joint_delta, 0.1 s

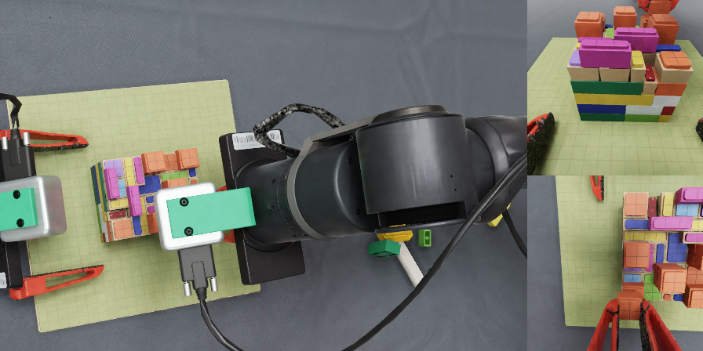R joints 21 157 -62 -20 -80 -1, 342 -42 71, -2 20 -98, 99 13 0, 14. L joints 4 139 -81 -53 17 100, 356 57 9, 10 -93 -34, -99 -11 0, 98. Camera 303 190 704, 10 -39 -91, -5 -92 39

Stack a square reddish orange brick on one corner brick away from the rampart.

R496503495495500497486 L506500497512496493500
